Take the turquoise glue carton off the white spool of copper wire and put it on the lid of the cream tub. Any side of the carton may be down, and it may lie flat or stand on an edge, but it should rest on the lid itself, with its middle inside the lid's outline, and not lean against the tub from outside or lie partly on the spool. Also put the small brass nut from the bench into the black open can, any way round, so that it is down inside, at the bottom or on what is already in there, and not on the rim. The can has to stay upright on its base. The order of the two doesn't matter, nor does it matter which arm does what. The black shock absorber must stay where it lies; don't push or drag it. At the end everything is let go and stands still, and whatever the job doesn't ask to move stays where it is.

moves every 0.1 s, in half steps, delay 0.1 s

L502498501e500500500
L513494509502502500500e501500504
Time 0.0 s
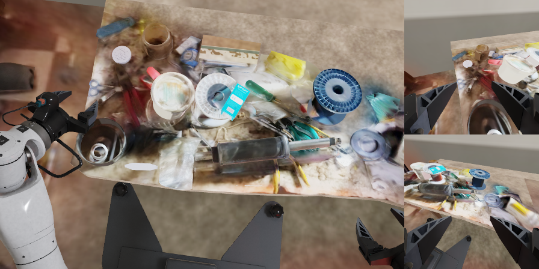C573 R599705266480560578597499526080e583635150 L428706339532559574592499462081e428697220

L525486519506502499500e500500508
L538478528510504498500e501500512
L549472533512506497500e500500516
L563464538514506497500e499498523
L574458542513508495500e500498527
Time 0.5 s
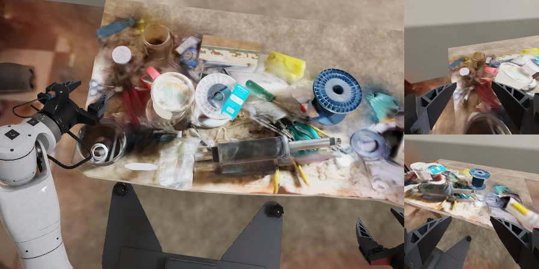C573 R599705266480560578597499526080e583635150 L437701345534553578591500459081e428697223

L585454543515508494500e501498531
L591450544515508492500e502496533
L600450537515508492500e500496533
L603448534515508492500e500494535
L611450526512508491500e501494537
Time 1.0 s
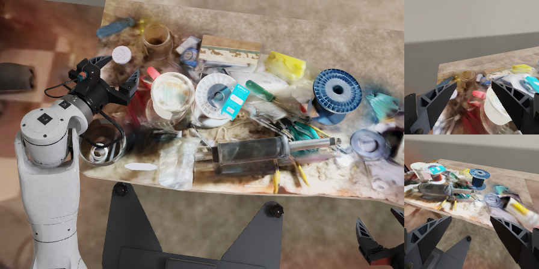C573 R599705266480560578597499526080e583635150 L459689355542540582589500454081e428696230

L614454521510508491500e501492539
L616460513508508492500e501492539
L614466505504508493500e502490541
L613474497501506496500e502488541
L609484490499506496500e500488541
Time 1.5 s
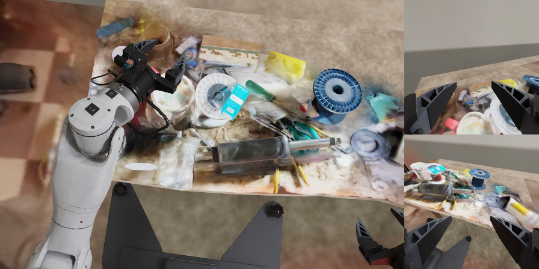C573 R599705266480560578597499526080e583635150 L487679359549531582587496450081e429695239

L606496480498506499500e499488537
L597510476495504503500e501486537
L591520469493504506500e501486537
L580528466492504508500e498484535
L569538461491502513500e498484535
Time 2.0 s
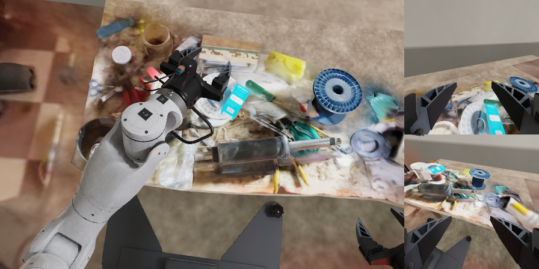C573 R599705266480560578597499526080e583635150 L511681353551536579585493448081e429691248

L556544460489502515500e500484533
L545552458490502517500e499484531
L532556461491500521500e499484529
L522556462491498521500e498484527
L511554462493498522500e498484525
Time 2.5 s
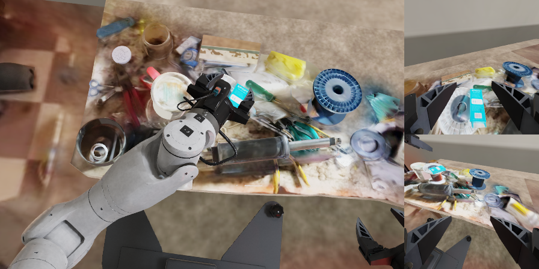C573 R599705266480560578597499526080e583635150 L522694343544550575586500449081e429688255

L504552466495498522500e497486521
L497550470495498522500e498488519
L494544475495498520500e498488517
L491536480496500517500e497490515
L490526486499500513500e497492511
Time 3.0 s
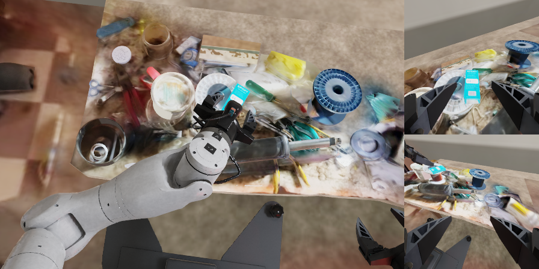C573 R599705266480560578597499526080e583635150 L522706334533561572586513450081e429685260

L489520490498498511500e496494507
L492514494499498506500e499496504
L498504499e499498502
hold
hold
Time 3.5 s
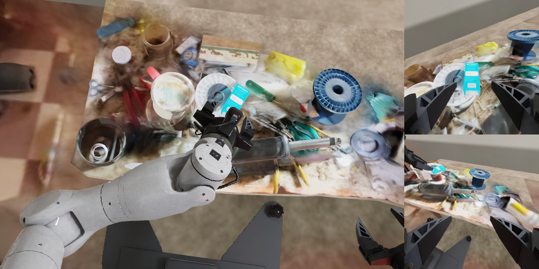C573 R599705266480560578597499526080e583635150 L521710332528563572585517451081e429684262

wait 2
L501510512500500500489
L505520521500500500489
L505524530502500500483
L508524531502500500489e500480525
L507524529500500500492e502480526
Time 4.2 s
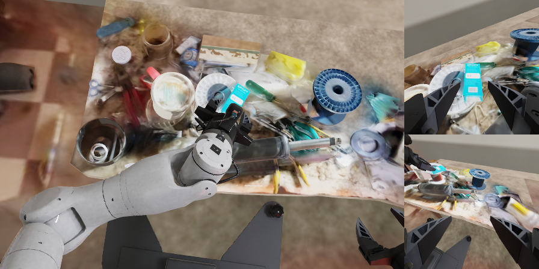C573 R599705266480560578597499526080e583635150 L522714337529563572586517451064e429682263

L505520528
L506518523
L509516518
L507508511500500500467
L505502503500500500467
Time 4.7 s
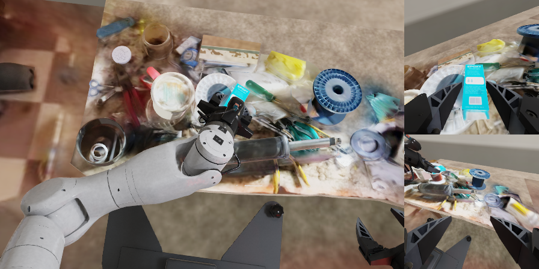C573 R599705266480560578597499526080e583635150 L523719342529563572586517451053e430679267

L504500499502500500480
L502500500500500500488
L502500500500500500488
L502500500500500500488
L496488501
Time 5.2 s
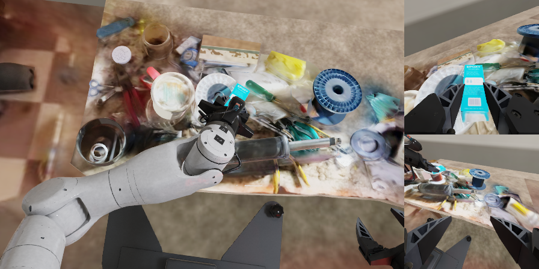C573 R599705266480560578597499526080e583635150 L524719343529563572586517451039e430679267

L492476502
L484456504
L479444507
L481448507e478478520
L487460505e480476521
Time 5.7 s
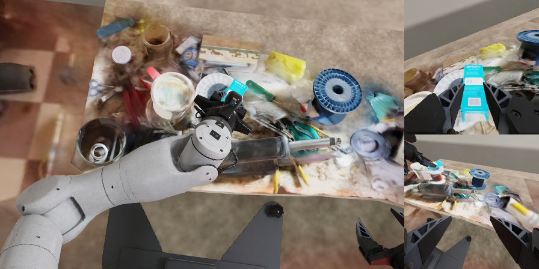C573 R599705266480560578597499526080e583635150 L521711343528563572586517451039e428678268

L491476506
L497490503
hold
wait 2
L484500502498498500490
L470500505498496500490
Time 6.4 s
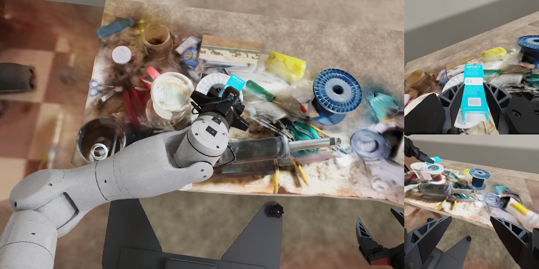C573 R599705266480560578597499526080e583635150 L519707343528563572586517451039e426675270

L448500513497490503490
L431504513495488503490
L447502511496490501490e464482505
L445504511496490501490e463478507
L436498516497490505490
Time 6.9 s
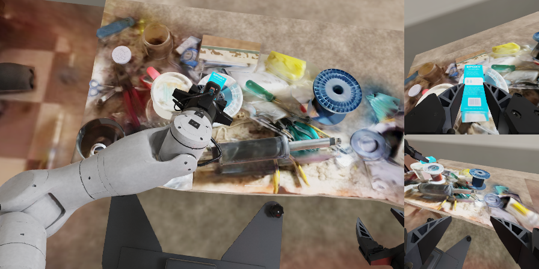C573 R599705266480560578597499526080e583635150 L507708345522566572589517457039e419674270

L428498518497488505490
L428500516497488503490
L425506514494488501490
L441506512496490501490e467480500
L457518509499494502490e471480501
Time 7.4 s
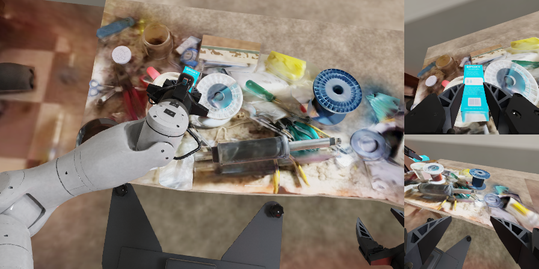C573 R599705266480560578597499526080e583635150 L490708349513569571592517466039e411671269

L465524507
L472532505
L482536500
L491534496
L491526498
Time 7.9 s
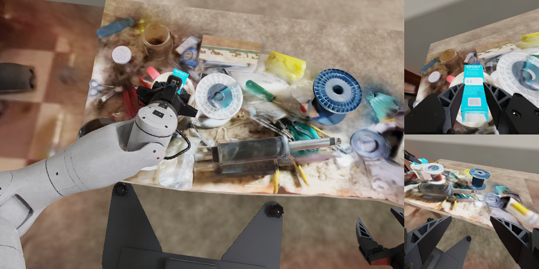C573 R599705266480560578597499526080e583635150 L484714350512569571593518467039e406669268

L494516499498498500522
L496508499498498500522
L500504498500500500516
hold
hold
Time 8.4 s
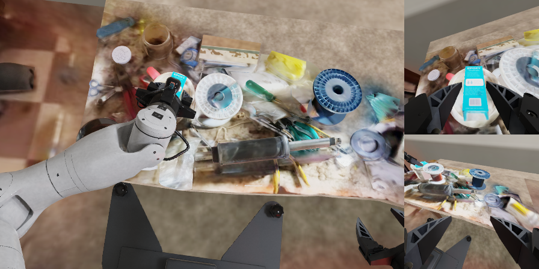C573 R599705266480560578597499526080e583635150 L483716350511569571593518467059e406669267

hold
hold
L500488498
L499474496
L498454492
L498438492
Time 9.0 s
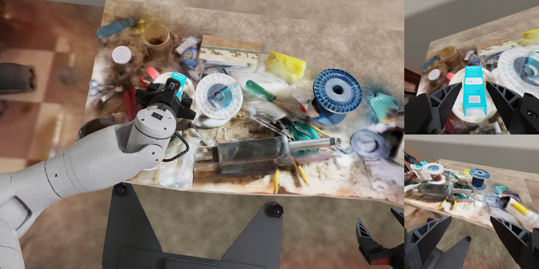C573 R599705266480560578597499526080e583635150 L483714349511570571593518467059e405669267

L499444494
L500454498
L500476500e495482512
L500488502e494484510
L497494503
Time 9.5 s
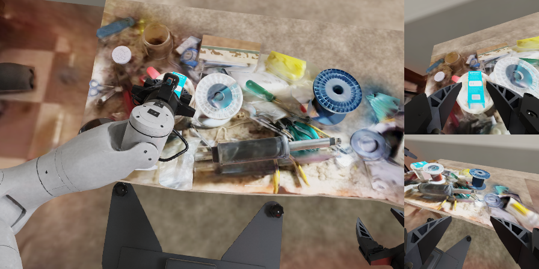C573 R599705266480560578597499526080e583635150 L483705347512570571593518467059e404667268

L499496502
hold
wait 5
L499500502e500498500
L495500505e496494501
L490502511500502498500e488490501
